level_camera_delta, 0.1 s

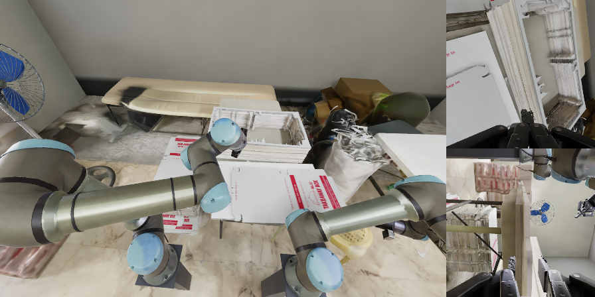R 722 894 379, -94 0 33, 0 -100 0, 30. L 95 534 533, 28 75 60, 34 -66 67, 0. Camera 912, 1 72 69, 100 -2 0

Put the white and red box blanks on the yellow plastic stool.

R485499507500500499500 L500500500
